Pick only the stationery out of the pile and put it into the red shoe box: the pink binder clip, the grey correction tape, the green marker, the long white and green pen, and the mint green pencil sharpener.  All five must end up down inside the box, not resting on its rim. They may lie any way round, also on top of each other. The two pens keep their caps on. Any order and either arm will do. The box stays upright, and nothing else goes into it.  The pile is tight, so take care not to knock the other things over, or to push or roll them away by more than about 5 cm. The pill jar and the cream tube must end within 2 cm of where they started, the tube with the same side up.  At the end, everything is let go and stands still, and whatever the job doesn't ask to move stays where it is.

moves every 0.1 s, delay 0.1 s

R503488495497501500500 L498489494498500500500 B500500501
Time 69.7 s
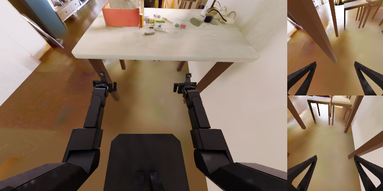C560 R572631350508555583599489498099e578607233 L434628351487554583598517504099e430606234

R507477488495502500500 L497479487496501499500
R511453486496503500500 L493458483497501499500
R518444481494504501500 L486451476495500500500
R521436481496505500500 L487444475496501500500
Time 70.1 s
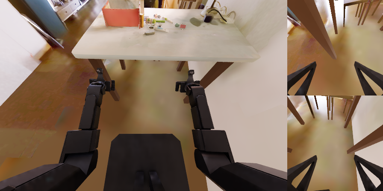C560 R574619344510565575599490496099e579607233 L432616345489562578599515502099e427605233

R520435482495505500500 L488442475496501500500
R516433484496504502500 L488442475496500500500
R518428488497505501500 L489440478497500500500
R517429487496505501500 L491436482498501499500
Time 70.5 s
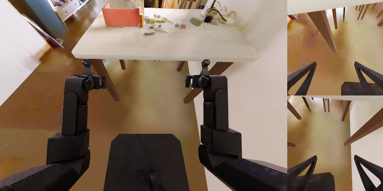C560 R581599334514577562599490490099e593598239 L429598333491572569599512500099e417600234

R514431488497505502500 L490435483498500499500
R520434482491501493500e660313560 L489437483497499500500e384413525
R518435475487502495500e606308554 L491439483495503504500
R521435471484506498500e562325535 L490440480493505507500e395352529
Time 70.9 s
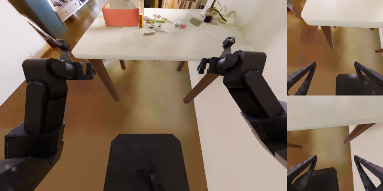C560 R582572333509582556599499486099e628555256 L425571326496578562600503502099e389571243

R527432470485508499500e536346513 L491439482495504507500e443375520
R528427474487510500500e519370495 L500446484494503501500
R521428479489509501500e507393486 L498446486494501500500
R515429484490508503500e499408480 L494443489495500500500e490419496
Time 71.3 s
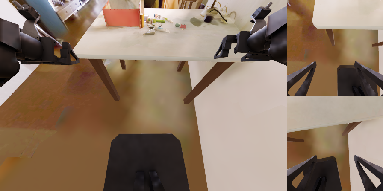C560 R587548324509592538598499480099e638510260 L424548320500585553600500499099e369528248

R514430488491508504500e494418475 L491442489495499500500
R515456497497508502500e496453481 L492466494497498501500
R512483504502505499500 L494488500
R504510499497502500500 L497508499497499500500
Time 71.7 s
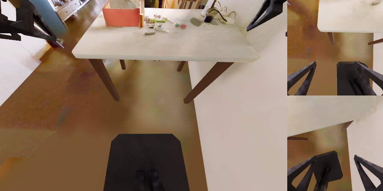C560 R590532322509593535596501474099e637492255 L423535317500585552600501499099e368512247

R502507499 L497504500
R502506500 L497503500
R502506500 L496502500
R502506500 L497502500
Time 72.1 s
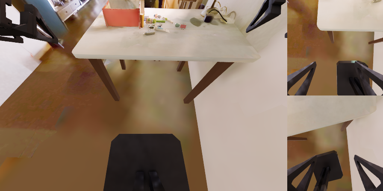C560 R590532322509593535596501473099e637492255 L424536317500586551600501499099e368511247

R502506500 L497502500
R502506500 L497503500
R501504500 L497503500
R501503500 L497502500
R501502500 L497502500
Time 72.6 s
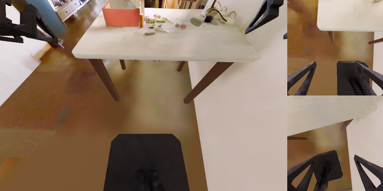C560 R591533322509594534596501473099e637492255 L424536317500586552600501499099e368511247

R501502500 L497502500
R501502500 L497502500
R501502500 L497502500
R500502500 L497502500
L497502500
L497502500
L498502499
B505499503
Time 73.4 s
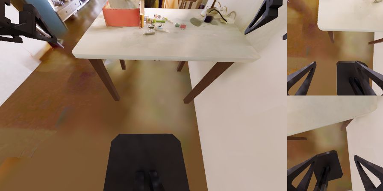C560 R591533322509594533596500473099e637492256 L423536317500586551600501500099e367511247

B510499505
B515498507
B518497507
B520497508
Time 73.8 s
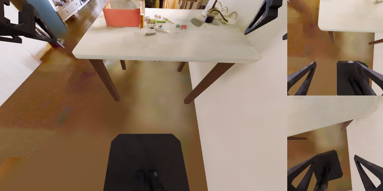C559 R592529325509594533596500473099e638488259 L424532319499586551600500501099e369507248

B520497508
B520497508
B520497508
B520497508
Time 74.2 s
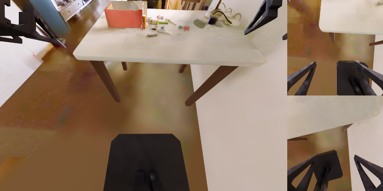C560 R589534325509594533596500473099e636492259 L421536319499586551600500501099e367512248

B520496508
B520496508
B520496508
B520497508
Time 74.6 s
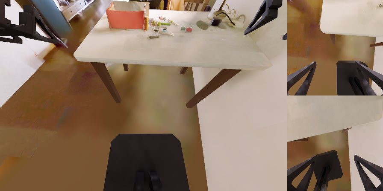C560 R592533323509594533596500473099e639492256 L424536316499586551600500501099e369511245

B520497508
B520497508
B520497508
B520497508
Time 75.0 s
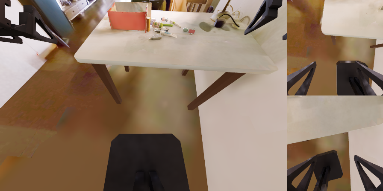C561 R591533323509594533597500474099e638491258 L423535315499586551600500502099e369511244

B520496508
B521496508
B521496508
B521497508
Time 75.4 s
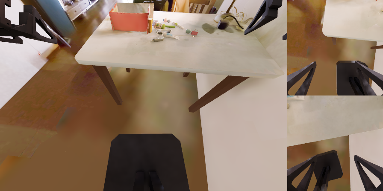C560 R591531325509594533596500472099e637490258 L422534320500586551600501500099e367509249

B520497508
B520497508
B520497508
B520496508
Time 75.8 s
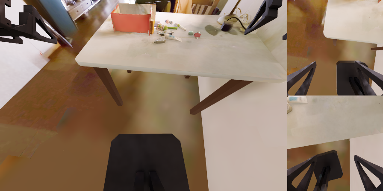C560 R590533323509594533596500473099e636492256 L422536317499586551600501501099e367511247

B520496508
B520496507
B520497507
B520497508
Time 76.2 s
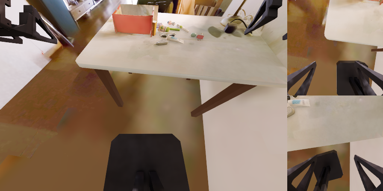C560 R591537326509594533596500473099e638495260 L423539319499586551600501501099e369515248

B520497508
B520497508
B520497508
B520497508
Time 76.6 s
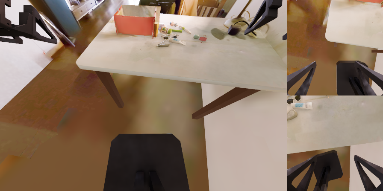C560 R586536323509594533596500473099e632494257 L418538318499586551600501500099e363514247

B520496508
B520496508
B520496508
B520497508
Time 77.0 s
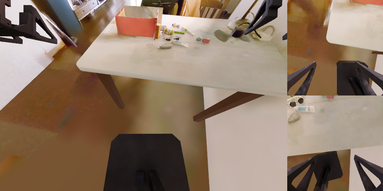C560 R587530322509594533596500473099e634488256 L419532316499586551600501501099e365508245

B520497508
B520497508
B520497508
B520497507
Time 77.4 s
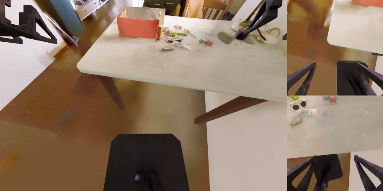C560 R590533323509594533596500474099e637491257 L422535316499586551600501501099e368511245

B520497508
B520497508
B520497508
B520498508
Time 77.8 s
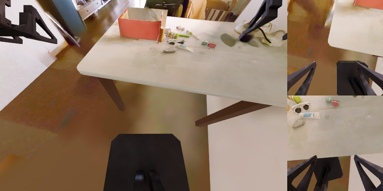C560 R591537326508594533597500474099e639495260 L423539317498586551600501502099e369515246

B520498508
B521498508
B521498508
B521498508
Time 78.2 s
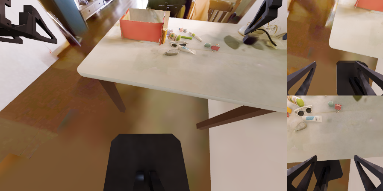C560 R596534323509594533597500474099e643492258 L428536315499586551600501502099e374512244

B521498508
B520499508
B520499508
B520499508
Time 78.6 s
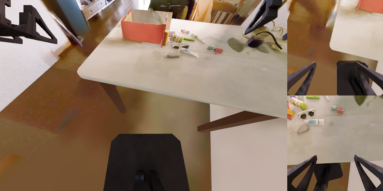C560 R595535327509594533596500473099e641494261 L427538321499586551600501501099e372513250

B520498508
B520498508
B520498507
B521498508
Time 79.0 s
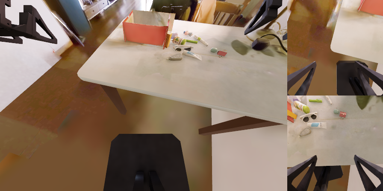C560 R588533324509594533596500473099e634492257 L420536318499586551600501500099e365511248

B521499508
B521499508
B521499508
B520498508
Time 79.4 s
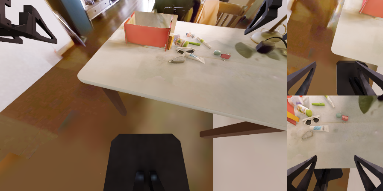C561 R592534325509594533596500473099e639492259 L424536319499586551600501501099e369512248

B520498508
B520498508
B520498508
B520499508
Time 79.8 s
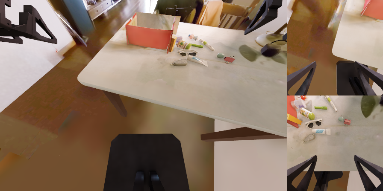C560 R590532325509594533596500473099e637490258 L422534318499586551600501501099e368510247

B520499508
B521499508
B521498508
B521498508
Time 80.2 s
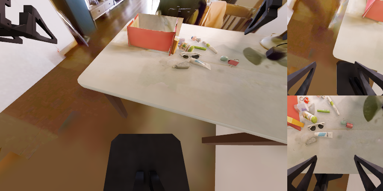C560 R592537325509594533596500473099e639495259 L424539319499586551600501501099e370515248

B521498507
B520498507
B520498508
B520498508
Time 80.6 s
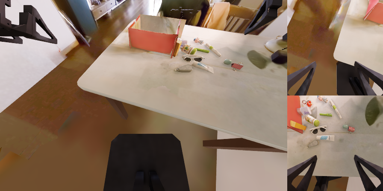C560 R591532320509594533596500472099e637491253 L423535315500586551600501500099e367510245

B520499508
B521499508
B521499508
B521498508
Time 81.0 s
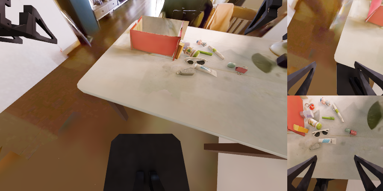C560 R592533323509594533596500474099e639491257 L424535316499586551600501501099e369510245

B521498508
B520498508
B520498508
B520498508
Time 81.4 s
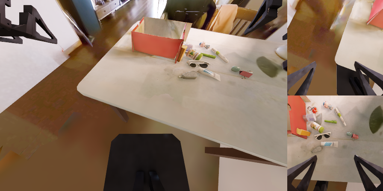C560 R594532322509594533596500472099e640490255 L426534317500586551600501500099e371510247

B520498508
B520498508
B521499508
B521499508
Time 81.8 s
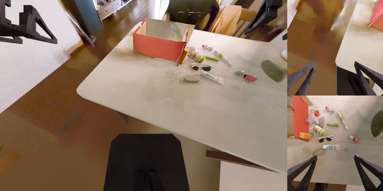C559 R589532327509594533596500473099e636491261 L421535321499586551600501501099e366510250

B521499508
B521498508
B520498508
B520498508
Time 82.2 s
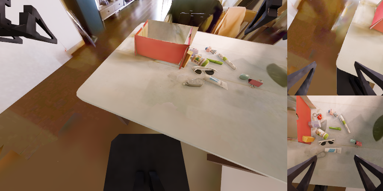C559 R594531324509594533596500473099e641490258 L426534317499586551600501501099e372509246

B520498508
B520498508
B521498507
B521498508
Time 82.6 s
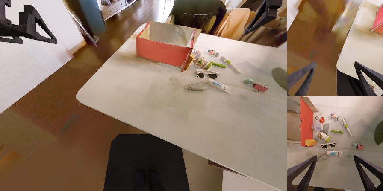C559 R591532327509594533597500474099e638491261 L423535319499586551600501502099e369510248

B521498508
B521498508
B515499506
B510500503
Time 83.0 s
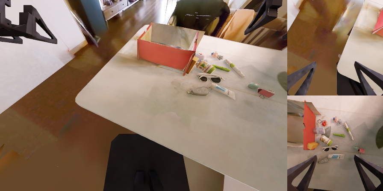C560 R591533324509594533596500474099e638491256 L423535316499586551600501501099e369511245

B506500501
hold
hold
hold
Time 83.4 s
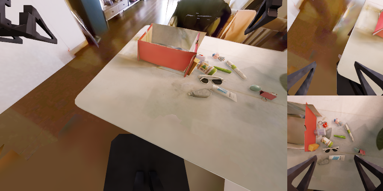C559 R594530326509593535597500475098e642491256 L426533320499586551600501500099e371509249

hold
R511500505504496500494
R521501510508492500494
R534505511506495501485
R537506513505495499488e511511473
R531505514504497499494e506505480
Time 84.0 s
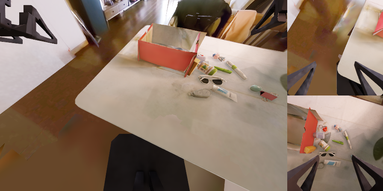C559 R603532331506589545599499488080e645495250 L426533320499586551600501500099e371509249

R532510510498497501487
R533510514497493501487
R537513513496496502494
R535522510494497502489
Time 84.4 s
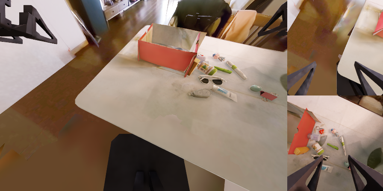C559 R613535335501590543600498501067e646497246 L426533319499586551600501500099e371509249

R531530510492495501489
R525527507492497501494
R521528505491497500490
R514528504491494499490
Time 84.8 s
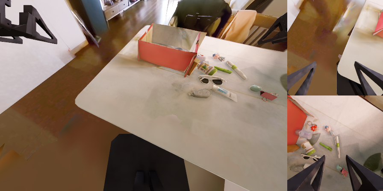C559 R622545338497594534599499511050e646498247 L426533319499586551600501500099e371509249

R512528504490496499495
R507523504492498499495
R504519503495499500495
R502517501495499500500
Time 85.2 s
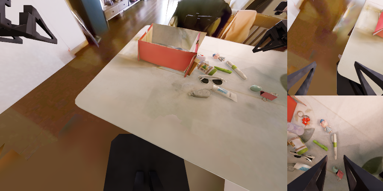C559 R625554339497597524599499517039e645498251 L426533319499586551600501500099e371509249

R501515501496499500500
R500512502497499500500
R500511500497499500500
R500510500497499500500e496495508
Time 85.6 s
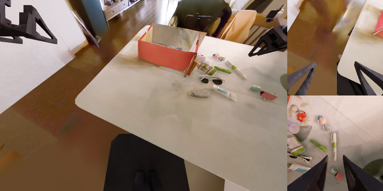C559 R626558339497598521598499518039e645498253 L426533320499586551600501500099e371509249

R500511501497499500500e496494509
R501505503497499498500
R500497505
R499496504
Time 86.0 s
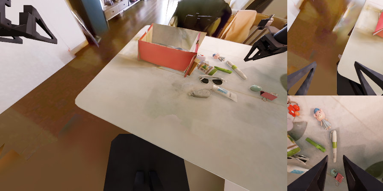C559 R626563338498599516598499519039e644498255 L426533320499586551600501500099e371509249

R500496503
R500496503
R500496503
R500496503
R500496503
R499496503
R499497502
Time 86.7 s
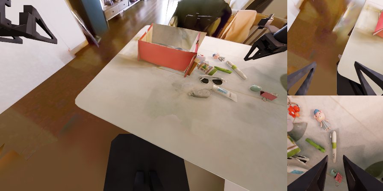C559 R626562339498599517598499519039e644497256 L426533320499586551600501500099e371509249

hold
hold
hold
R499509498
R499518496
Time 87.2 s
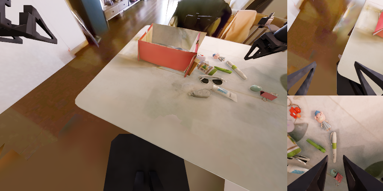C559 R626562340498598518598499519039e644498256 L426533320499586551600501500099e371509249

R498528493
R499534491
R498531490497498500500
R498524492
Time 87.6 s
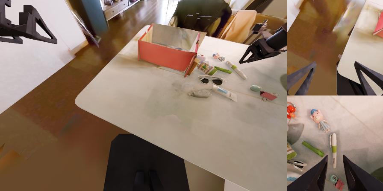C559 R626570340497598519598499519039e644499257 L426533320499586551600501500099e371509249

R499521494
R500522493
R500519493
R499516495
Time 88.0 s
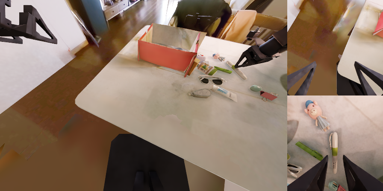C559 R625575339496598519598500519039e644501258 L426533320499586551600501500099e371509249

R499515496e501509502
R499516495e501510502
R499511497
R501502499
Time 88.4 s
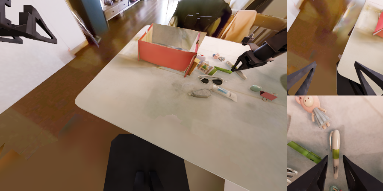C559 R625579338497599517598500520039e644502259 L426533320499586551600501500099e371509249

R501499499
hold
hold
hold
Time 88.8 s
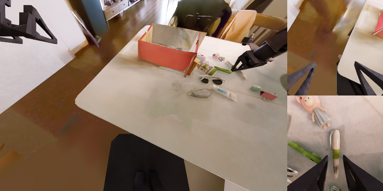C559 R625578338497598517598500520039e644502259 L426533320499586551600501500099e371509249

hold
R500502499
R500503498
R500503498
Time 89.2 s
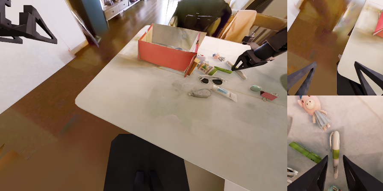C559 R625578339497598518598499520039e644502259 L426533320499586551600501500099e371509249

R500502498
R500502498
R500502498
R500502498
R500502499
R500502499
R500502499499500500461
R500502499499500500461
R500501499500501500477
R501502499500501500485
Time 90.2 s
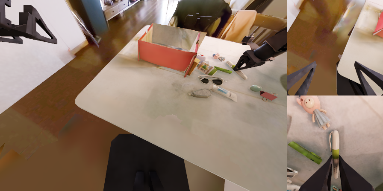C559 R625578338497598517598499520016e644502259 L426533320499586551600501500099e371509249

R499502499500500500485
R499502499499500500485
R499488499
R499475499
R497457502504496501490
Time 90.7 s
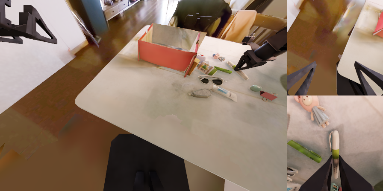C559 R625574337498599514598499521016e644501256 L426533320499586551600501500099e371509249

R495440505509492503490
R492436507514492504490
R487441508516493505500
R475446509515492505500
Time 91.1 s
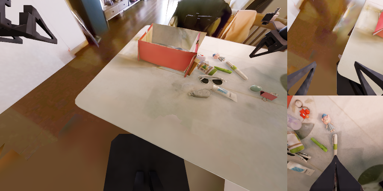C559 R623554340493596527595499530000e645499251 L426533320499586551600501500099e371509249

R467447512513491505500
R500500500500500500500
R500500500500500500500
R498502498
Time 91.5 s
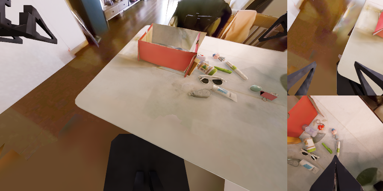C559 R619545342489593535594498534000e646497249 L426533319499586551600501500099e371509249

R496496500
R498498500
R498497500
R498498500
